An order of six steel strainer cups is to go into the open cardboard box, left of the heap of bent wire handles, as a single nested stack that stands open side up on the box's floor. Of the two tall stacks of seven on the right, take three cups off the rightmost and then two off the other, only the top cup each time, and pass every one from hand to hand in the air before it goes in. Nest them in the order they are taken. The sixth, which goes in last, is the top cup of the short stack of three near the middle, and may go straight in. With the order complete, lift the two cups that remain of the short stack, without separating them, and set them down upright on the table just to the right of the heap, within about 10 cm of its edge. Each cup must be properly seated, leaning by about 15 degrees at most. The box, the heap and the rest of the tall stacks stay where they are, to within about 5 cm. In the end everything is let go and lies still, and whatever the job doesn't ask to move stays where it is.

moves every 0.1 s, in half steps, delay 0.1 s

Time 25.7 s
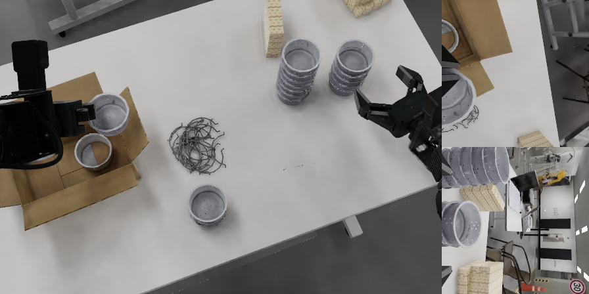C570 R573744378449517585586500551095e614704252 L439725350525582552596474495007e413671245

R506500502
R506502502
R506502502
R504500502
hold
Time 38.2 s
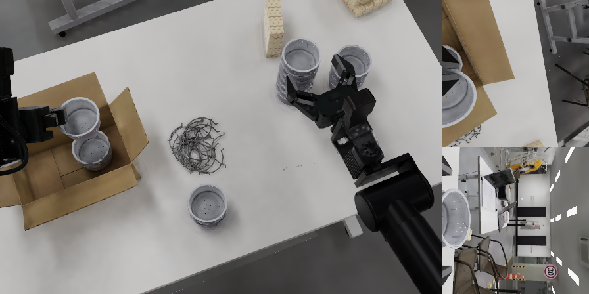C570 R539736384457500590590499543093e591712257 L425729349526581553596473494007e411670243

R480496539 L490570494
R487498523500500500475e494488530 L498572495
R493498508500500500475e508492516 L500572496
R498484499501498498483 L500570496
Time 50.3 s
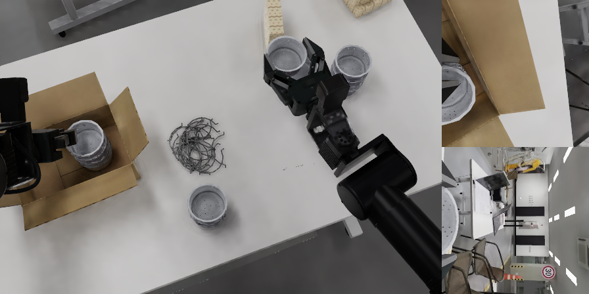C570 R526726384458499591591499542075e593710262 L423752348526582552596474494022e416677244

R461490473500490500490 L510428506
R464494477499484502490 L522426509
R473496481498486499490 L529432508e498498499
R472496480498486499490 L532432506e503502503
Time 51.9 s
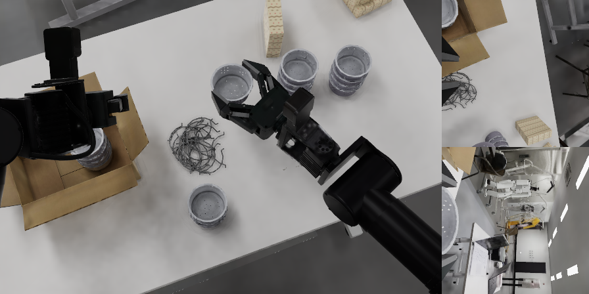C570 R498723366425499566566499575075e594709263 L454718351525582552596474495023e420676250

R455500473500480500490 L569502506
R472498484500488500490 L542502504
R476496486500490500490 L538502502
R473498482500488500490 L540502503
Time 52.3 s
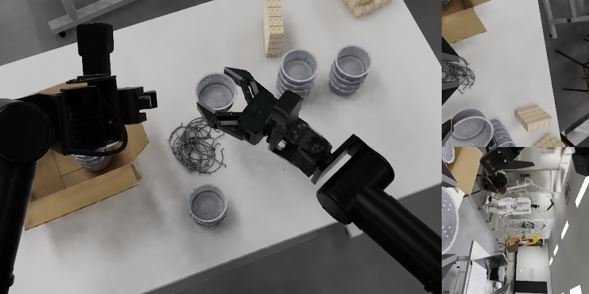C570 R491723361418500557557499582075e592708265 L465717352525582552596474494023e425678253

R473500482500488500490e485504500 L547502502
R482500491499494502490e487504499 L526504500
R488500493499496502490 L520504499
R485502490500494500490 L522504500
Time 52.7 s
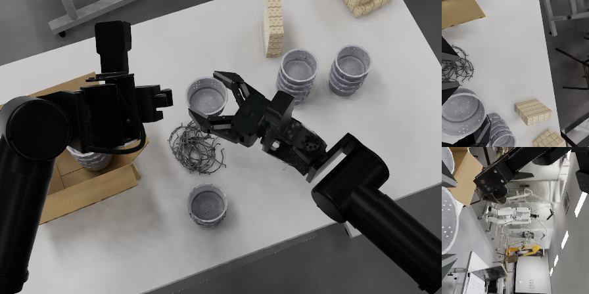C570 R487723359414500552552500586075e590709266 L471717353525582552596474494023e428679254

R483498489500494500490 L526502500
R486498492500494500490 L522504500
R486498492 L517504500
R488498493500496500490 L517504500
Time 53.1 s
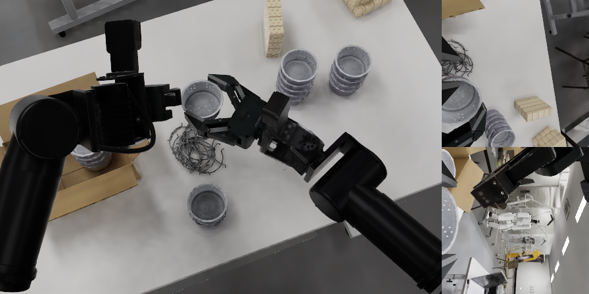C570 R485723357413500549549499587075e589708266 L475716353525582552596474494023e430680255

R487500490500494500490 L517504500
R488498493 L515504500
R491498496 L509506499
R494498498 L504506500e494496500
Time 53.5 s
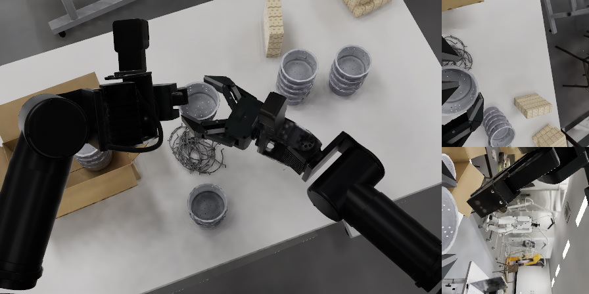C570 R484723356411500546546499589075e589708267 L478716353525581552596474494023e431680256

R496500498 L503506499e494496500
R497500497
R497498497
R497498497
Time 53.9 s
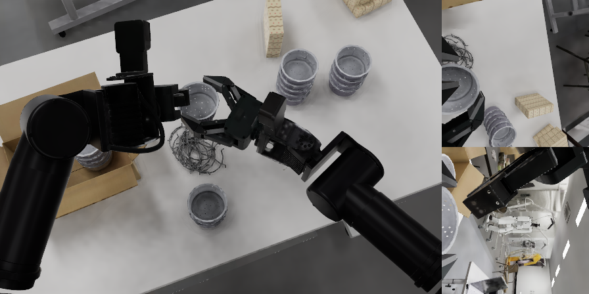C570 R483723356411500546546499589075e589708267 L478717353526582552596473494023e431679256

hold
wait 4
L497520503
L493540506
L498548510
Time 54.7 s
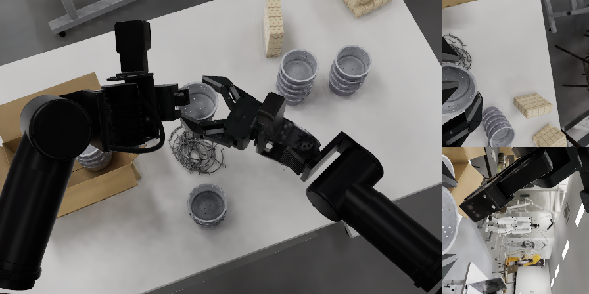C570 R483723356411500546546499589075e589708267 L478719354526581552596473494023e431680256

L503542514
L505522509498500499477
L499506502500500500477
L497498501500500500487
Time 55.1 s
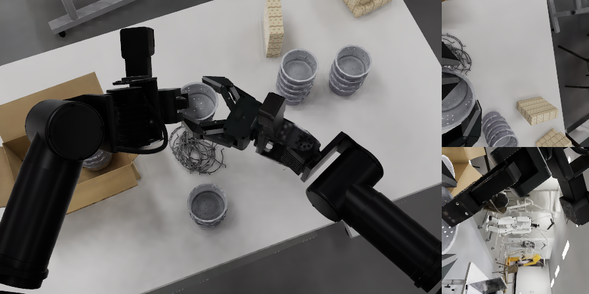C570 R483723356411500546546499589075e589708267 L479726356526582551596473494011e433680256

L495500502500498500493
L495500502500498500493
L495500502500498500493
R502502501500500500522 L497500501
R504500500500500500522
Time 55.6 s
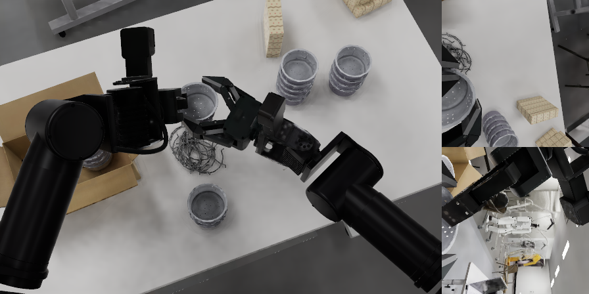C570 R483723356411500546546499589076e589708267 L479725356526582552596473494007e433680256

R526500489500500500517 L486500498
R546500478500500500505 L474502496
R555506471 L464500494
R552508463 L464498494
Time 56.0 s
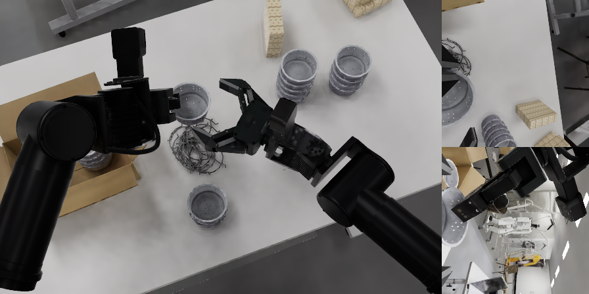C570 R489723353411500546546499589095e595708264 L474726355526582552596473495007e431680255

R547516459496504494500 L461496495
R542522455492506488500 L461494495
R537524450492504488500 L461494495
R536526450492504488500 L461494495
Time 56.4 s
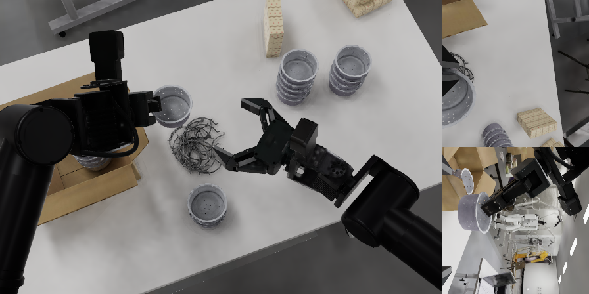C570 R498726344413506548549500587095e606707257 L466726354526582552596473495007e426679253

R534528449492506488500 L462496493
R532526448492506488500 L464496494
R533528446492506488500 L463496496
R533526446492506488500 L461494495
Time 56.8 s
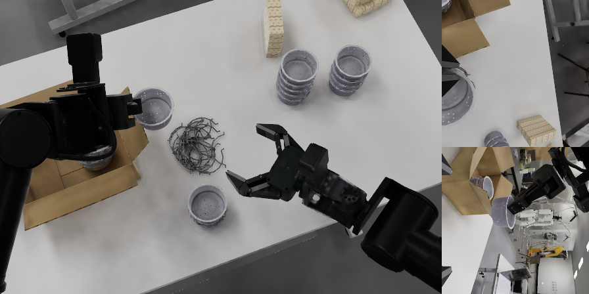C570 R505732334416516552553500585095e615703251 L458726353526582552596473495007e422677250

R532528448490504487500 L459498494
R532528448490504487500 L460500492
R534526449492506488500 L462500493
R532528448492506488500 L462500493
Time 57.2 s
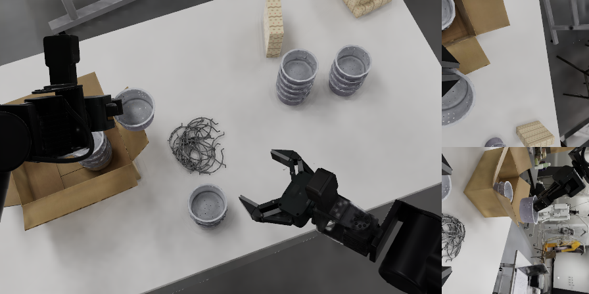C570 R511737324420527554556500583095e623699245 L450725352526581552596473495007e419675248

R530526452492504488500 L464500494
R525522459493504491500 L470500494
R522516468494504493500e515488478 L476500495
R512510481 L489500495
